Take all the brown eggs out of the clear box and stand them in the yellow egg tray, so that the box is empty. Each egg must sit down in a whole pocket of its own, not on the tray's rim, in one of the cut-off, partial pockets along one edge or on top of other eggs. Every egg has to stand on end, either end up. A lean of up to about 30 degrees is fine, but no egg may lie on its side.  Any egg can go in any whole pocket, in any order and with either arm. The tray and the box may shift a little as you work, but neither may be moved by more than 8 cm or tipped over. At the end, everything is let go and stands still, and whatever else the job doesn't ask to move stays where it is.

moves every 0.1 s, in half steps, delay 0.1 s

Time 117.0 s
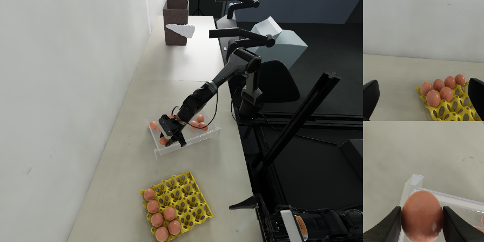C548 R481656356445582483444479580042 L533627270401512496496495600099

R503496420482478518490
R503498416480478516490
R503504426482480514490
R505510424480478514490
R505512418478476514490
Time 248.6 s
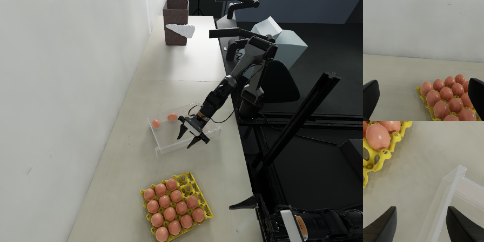C548 R501655360446578468431480569052 L533627270401512496496495600099

R471502578518522486500
R471502582518522484500
R473502574516520486500
R473506576518520482500
R473512578518522478500
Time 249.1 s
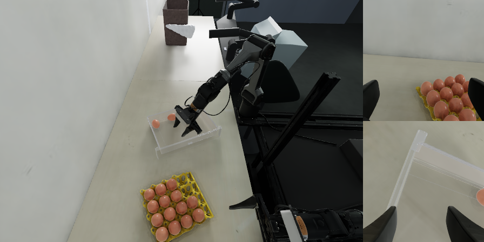C548 R496654376451586486440478577052 L533627270401512496496495600099

R480514566516518480500
R481518568516520476500
R479522572518522472500
R484518558514516478500
R486520562514518474500
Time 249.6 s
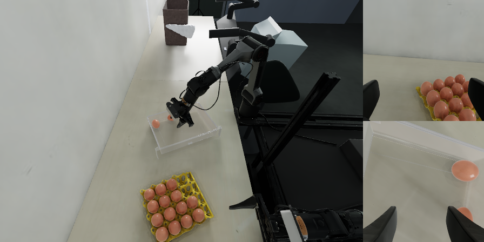C548 R492656391463593504449477583052 L533627270401512496496495600099

R483522568516520470500
R488520550512516476500
R490522550512516474500
R490522548510514474500
R490520548510514474500
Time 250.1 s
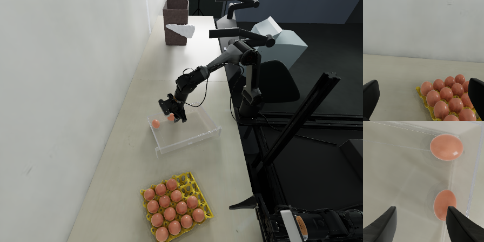C548 R488659402480597516456476587052 L533627270401512496496495600099

R494520542508512476500
R496520534506510480500
R496518528504508484500
R496516522502508486500
R496516518502506488500
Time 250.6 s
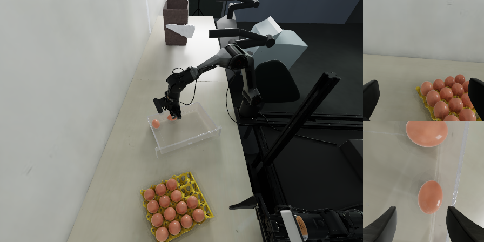C548 R487661409492597522460477589052 L533627270401512496496495600099

R498516516502506488500
R498516516502506488500
R498514518502506488500
R498512514500504490500
R500510508500502494500
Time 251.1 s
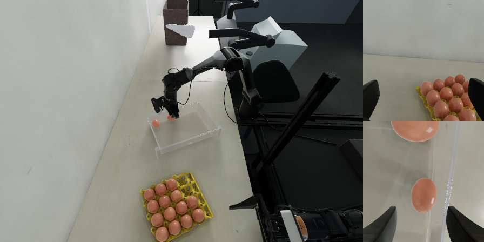C548 R486662412497597524462477590052 L533627270401512496496495600099

R500510502
R500510500
R500510500
R500510500
R500508500
